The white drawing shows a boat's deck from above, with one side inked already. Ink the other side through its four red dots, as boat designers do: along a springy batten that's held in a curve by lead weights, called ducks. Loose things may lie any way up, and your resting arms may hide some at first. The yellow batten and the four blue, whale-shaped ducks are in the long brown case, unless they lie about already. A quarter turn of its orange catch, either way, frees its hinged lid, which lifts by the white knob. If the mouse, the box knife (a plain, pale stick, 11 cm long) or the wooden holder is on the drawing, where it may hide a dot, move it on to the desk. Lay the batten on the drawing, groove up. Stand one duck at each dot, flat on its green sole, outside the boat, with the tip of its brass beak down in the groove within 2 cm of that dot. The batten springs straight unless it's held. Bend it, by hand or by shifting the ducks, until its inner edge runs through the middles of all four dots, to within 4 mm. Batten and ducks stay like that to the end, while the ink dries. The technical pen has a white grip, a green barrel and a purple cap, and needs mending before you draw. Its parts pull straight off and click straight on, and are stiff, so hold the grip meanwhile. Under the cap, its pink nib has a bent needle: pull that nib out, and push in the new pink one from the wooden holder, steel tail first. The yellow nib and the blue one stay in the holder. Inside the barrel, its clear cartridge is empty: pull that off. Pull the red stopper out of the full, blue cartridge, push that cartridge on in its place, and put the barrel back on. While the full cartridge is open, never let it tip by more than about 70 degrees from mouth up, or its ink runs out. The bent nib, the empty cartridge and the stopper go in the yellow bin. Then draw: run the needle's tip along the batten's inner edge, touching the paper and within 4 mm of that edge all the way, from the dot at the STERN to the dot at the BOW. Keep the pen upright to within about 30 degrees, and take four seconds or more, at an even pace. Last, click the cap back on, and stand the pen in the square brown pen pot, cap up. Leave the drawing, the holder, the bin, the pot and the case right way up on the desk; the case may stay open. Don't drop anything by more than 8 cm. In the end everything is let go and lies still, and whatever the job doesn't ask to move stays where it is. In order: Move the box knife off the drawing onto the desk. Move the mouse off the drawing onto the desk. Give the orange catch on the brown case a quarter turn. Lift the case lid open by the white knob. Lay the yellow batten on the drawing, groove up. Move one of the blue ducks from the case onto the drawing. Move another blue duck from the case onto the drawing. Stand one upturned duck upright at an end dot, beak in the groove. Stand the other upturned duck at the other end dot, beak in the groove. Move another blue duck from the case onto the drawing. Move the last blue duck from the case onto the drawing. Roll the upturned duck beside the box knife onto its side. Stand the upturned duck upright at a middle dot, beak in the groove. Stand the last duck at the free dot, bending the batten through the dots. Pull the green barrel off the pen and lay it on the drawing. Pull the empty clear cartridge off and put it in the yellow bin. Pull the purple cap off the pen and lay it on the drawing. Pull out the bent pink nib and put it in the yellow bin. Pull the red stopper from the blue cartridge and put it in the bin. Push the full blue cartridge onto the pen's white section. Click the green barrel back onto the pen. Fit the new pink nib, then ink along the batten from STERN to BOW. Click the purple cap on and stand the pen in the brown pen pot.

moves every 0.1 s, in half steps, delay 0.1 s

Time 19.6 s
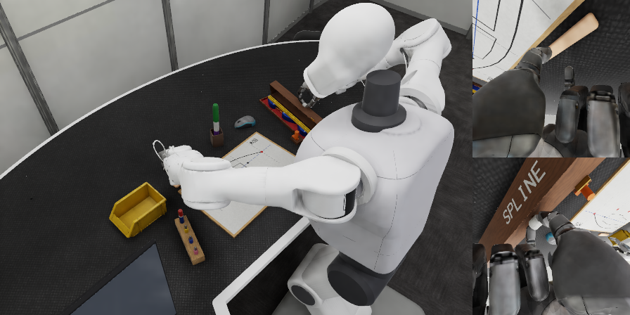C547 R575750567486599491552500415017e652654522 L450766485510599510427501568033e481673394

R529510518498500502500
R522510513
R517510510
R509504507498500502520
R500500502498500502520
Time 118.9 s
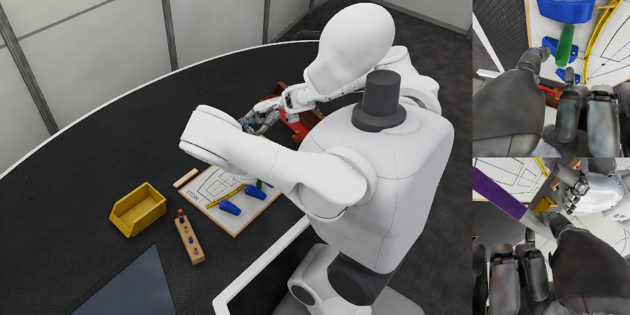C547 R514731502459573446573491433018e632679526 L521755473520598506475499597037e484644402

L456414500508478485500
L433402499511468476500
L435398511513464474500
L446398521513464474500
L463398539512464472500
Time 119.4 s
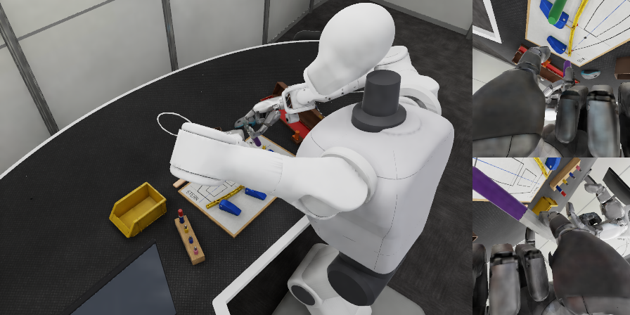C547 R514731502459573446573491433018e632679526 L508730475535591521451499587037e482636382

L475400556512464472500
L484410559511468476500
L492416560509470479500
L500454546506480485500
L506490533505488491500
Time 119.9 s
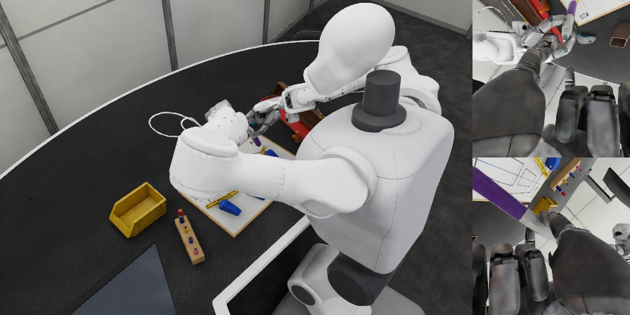C547 R514731502459573446573491433018e632679526 L503705490545579542427505568037e482634376

L509510519501494496500
L507518509
L503512504
hold
hold
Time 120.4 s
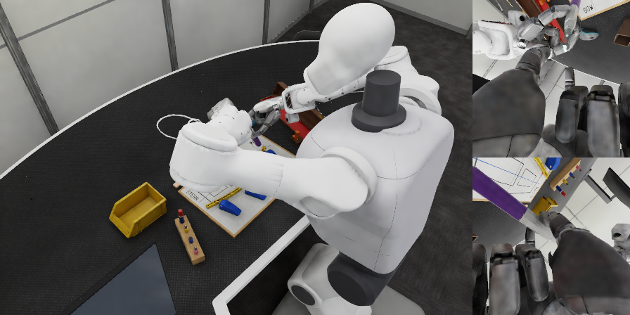C547 R514731502459573446573491433018e632679526 L504707494545577545425506565037e482636381

hold
L503508504
L507518507500498498500
L511526509500498498496
L512532511
L509526509
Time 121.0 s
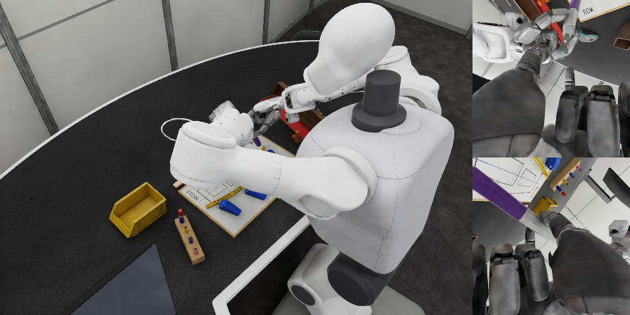C547 R514731502459573446573491433018e632679526 L506711495545577545424507565037e481637383

L507518505
L504510503500498498465
L502502502500498498465
L500500500500500500492
L500500500500500500492
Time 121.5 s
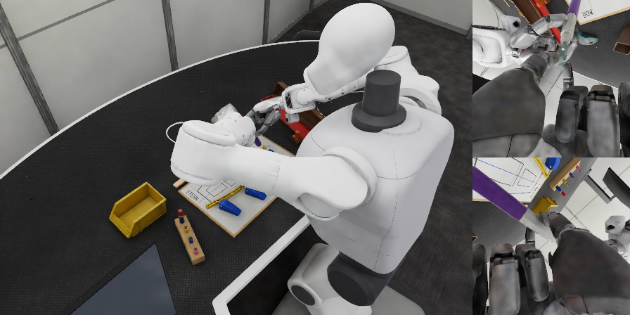C547 R514731502459573446573491433018e632679526 L507715496546576546423507564011e481639386

L500500500500500500492
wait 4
L497492496
L493484495
L484472488
L477464481498502502492
L445496467495504509492
L415530453492504515492
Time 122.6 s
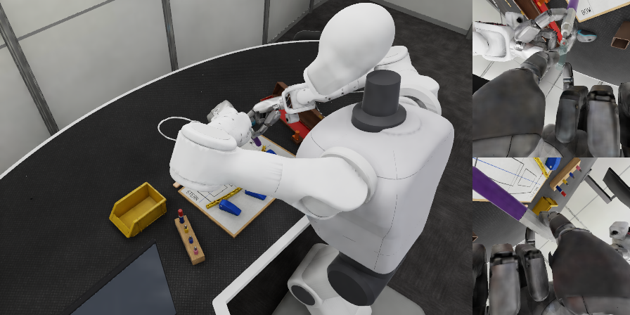C547 R514731502459573446573491433018e632679526 L502710493545578544424507565011e481636380

L402542445488504518492
L395544441487506520492
L393546442487506520492
L395546441489506520492
L395546441489506520492
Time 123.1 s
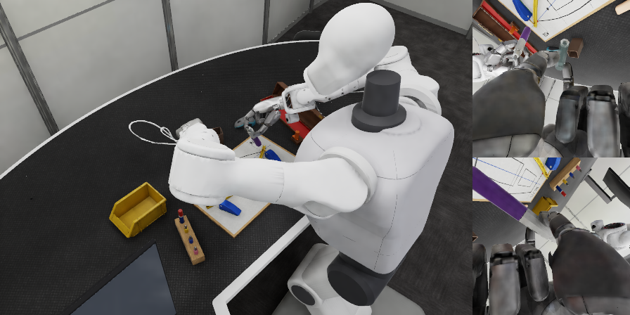C547 R514731502459573446573491433018e632679526 L474722477531589532427501569011e481638372

L395546439486506518492
L397548439486506518492
L397548441487506520492
L397548441487508520492
L397548441487508520492
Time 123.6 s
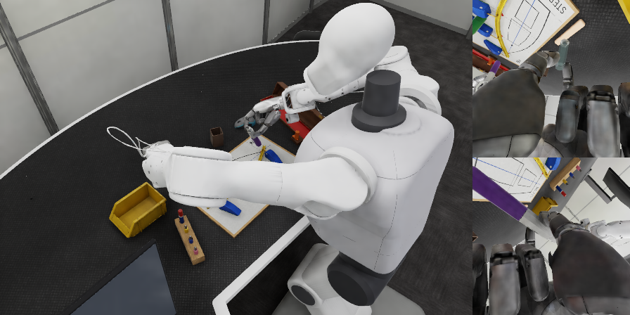C547 R514731502459573446573491433018e632679526 L445735460515597519432496573011e480642373

L402546445486506518492
L408544448488506516492
L428538457492506513492
L443530465491504511492
L458520475493502509492
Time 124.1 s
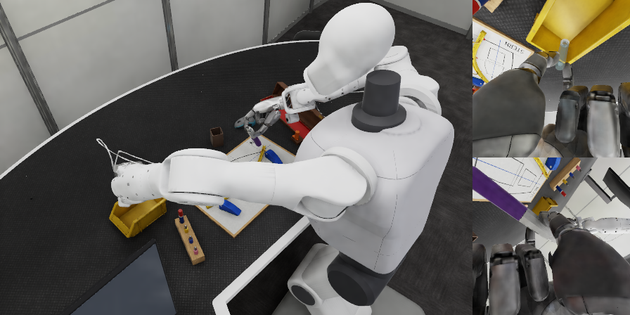C547 R514731502459573446573491433018e632679526 L420746446500600508437494577011e478650378

L472516484497502506492
L485508492
hold
hold
hold
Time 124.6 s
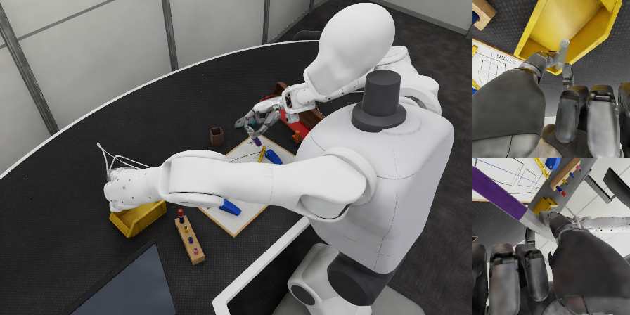C547 R514731502459573446573491433018e632679526 L414748443496600506438493578011e478655381

L500514502
L502528502
L504548503
L505562505
L506550503500502498492
L504532503
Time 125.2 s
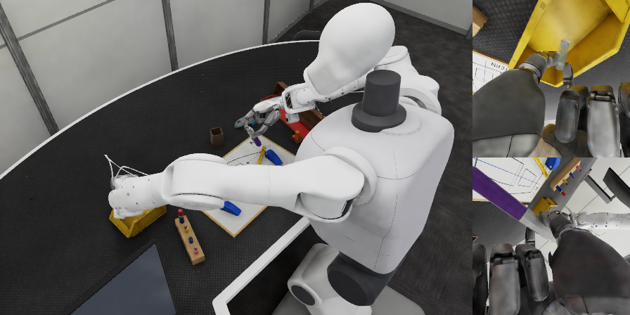C547 R514731502459573446573491433018e632679526 L415759444496600506438493578011e478662384

L500514502500500500522
L500504500500500500522
L500500500500500500515
hold
hold
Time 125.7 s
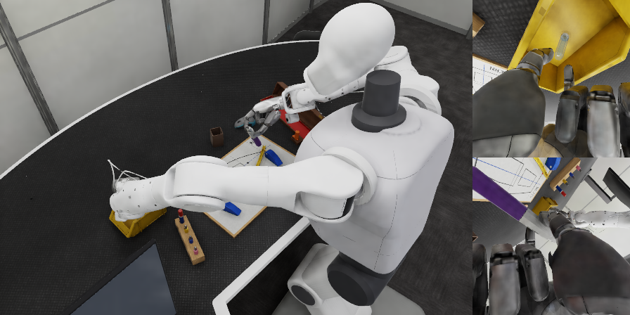C547 R514731502459573446573491433018e632679526 L415762444497600506438493578027e478665386

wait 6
R500500502492502499490
R500500502486506498490
R498500502469514496490 L500486500
R499500504455520494490 L500474500
R499500506443526494490 L504450503
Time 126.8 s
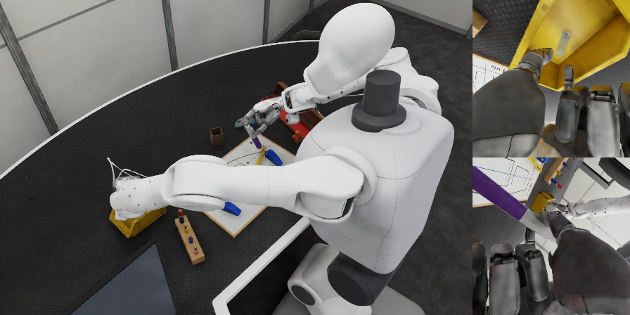C547 R514731503456563436568477430018e633680525 L416760445497600506438494579027e478662385

R497500508432530491490 L511432509502500500500
R497502508430532491490 L542430529511504492500
R497502506430532491490 L575440545520506483500
R497500508430532489490 L588442553524508481505
R495500509428532491490 L596442558524508481505
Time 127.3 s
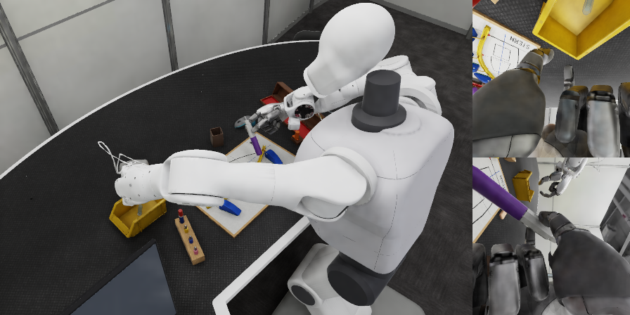C547 R513731506437520425544429445018e635686523 L429744452506599516441491580028e478650377

R495502507428532491490 L599442561523508479505
R497500506430532489490 L599442559523508479500
R497500506429530485490 L599442559524508481500
R497500506429530481490 L597442560524506481500
R497500504431530481490 L599444559523508479505
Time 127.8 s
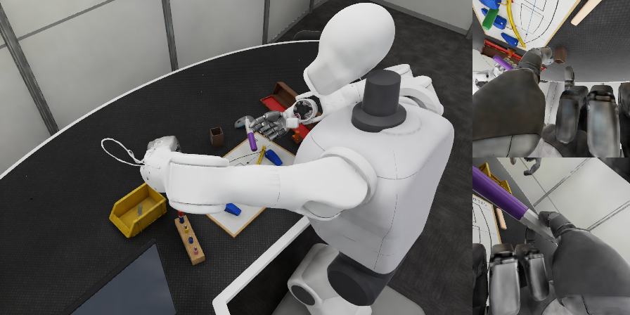C547 R512732509416482449523403495018e638692520 L457728469527589536445484582033e479645371

R497500504431528481490 L599444559524508481505
R497500504429528479490 L601444559524508481505
R497498506431530479490 L599444559523508479500
R497498506435528482490 L592450556522508481500
R497500504439526484490e497510494 L588454551520508483500
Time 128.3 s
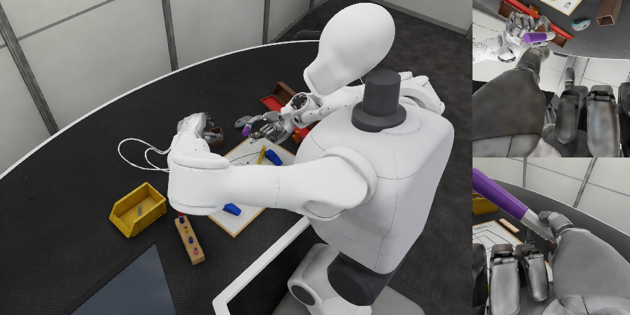C547 R512732510403479491513417554018e639697517 L484712486547572552447476581039e479645373

R496500503450522487490e496506499 L568476541513504488500
R496498503460516489490 L547498534507502491500
R498500502473510492490 L527510525503502496500
R498498502481508494490 L514518514
R498500500492504497490 L505512507
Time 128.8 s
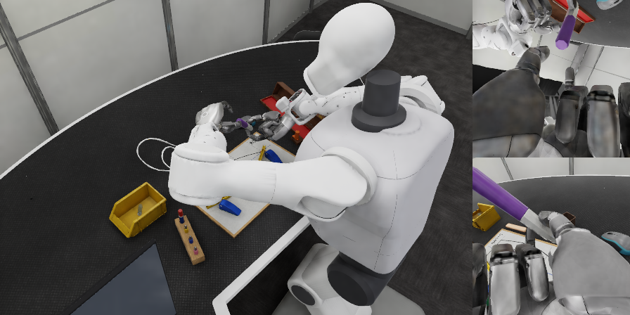C547 R511732511401491513516442580018e639699516 L498709495554563556448473581039e479648380

L500504502
hold
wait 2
L505508505502498498500
L508516511
L510524515500498498500
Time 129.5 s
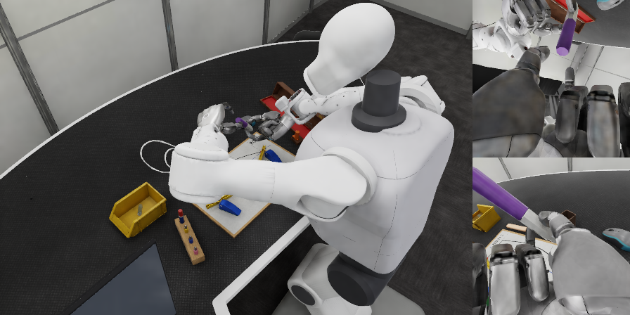C547 R511732511401492514516444581018e638699516 L499711497554562557447472580039e478649382

L513528518499498496500
L512524515
L512518511
L505508505500500500460
L500502502500500500460
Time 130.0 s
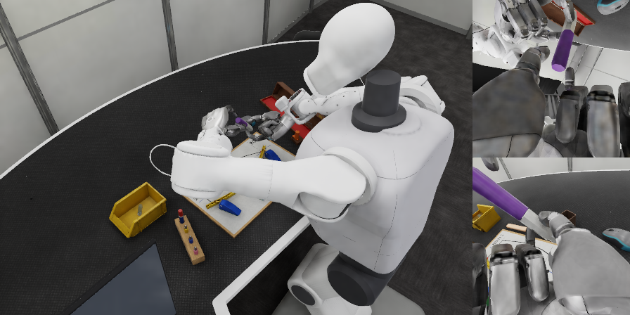C547 R511732511401492514516444581018e638699516 L502716500555561557446473580028e478653387

L500500500500498500485
L500500500500498500485
L498500500500500500485
hold
hold
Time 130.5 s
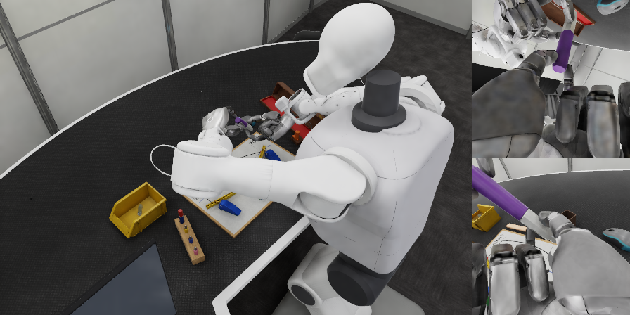C547 R511732511401492514516444581018e638700516 L502716500555561557446473580017e478653387

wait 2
L497494496
L493486491
L485472482
L480462472
L475448463
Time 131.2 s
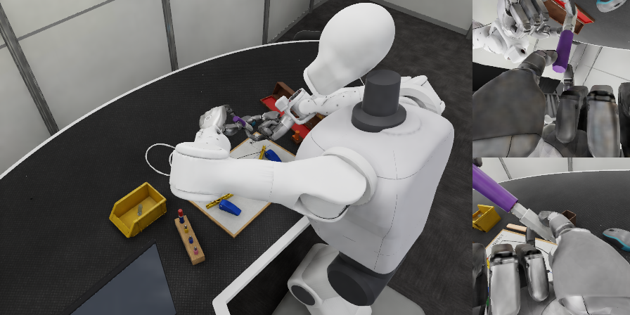C547 R511732511401492514516444581018e638700516 L500712497554561558445474579017e478650383

L470438458
L466486456491502509490
L464538456482504517490
L462576455475506522490
L459600451469508526490
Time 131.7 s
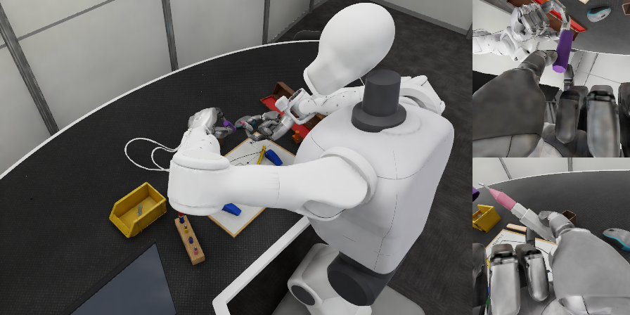C547 R511732511401492514516444581018e638700516 L491711486550571550449477583017e479645374

L473608465467508527490
L485610482467508527490
L502608500469508524490
L514604514471506522490
L518586516476506519490
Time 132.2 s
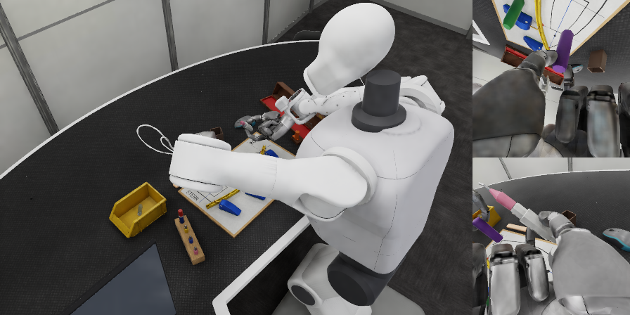C547 R511732511401492514516444581018e638700516 L486741480531592523459492591017e480645386

L516570516480506515490
L512548511485504510490
L509530507493502505490
L503514504
L502504500
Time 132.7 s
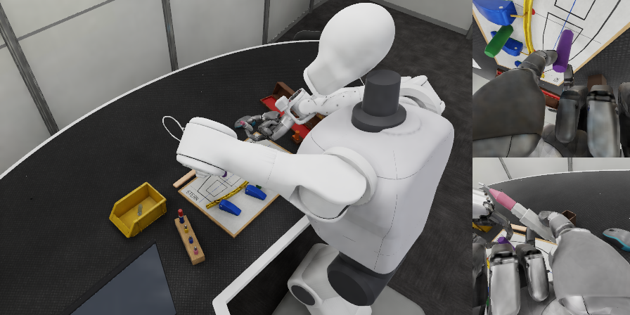C547 R511732511401492514516444581018e638700516 L488755483522597509462500592017e482649400

hold
hold
L502508500498502502490
L504516499
L504518499498502500490
L502520500
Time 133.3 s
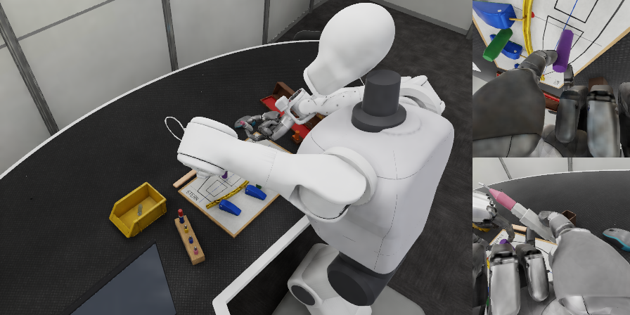C547 R511732511401492514516444581018e638700516 L489757483521597508463501593017e482650401

L502516500
L502512500
L502506500500502502525
L502502500500502502525
L500500500500500500518
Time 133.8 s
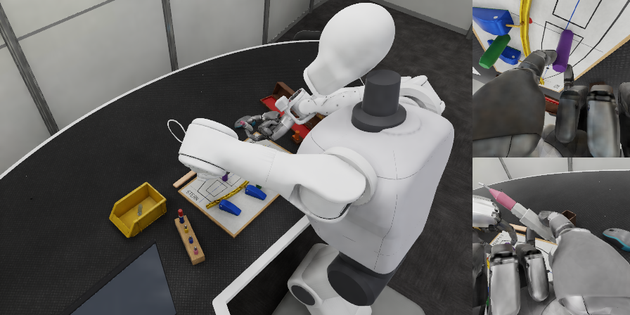C547 R511732511401492514516444581018e638700516 L489761483521598507464501593027e482653403

hold
hold
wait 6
L500488500
L500476500
L503448504505498495500
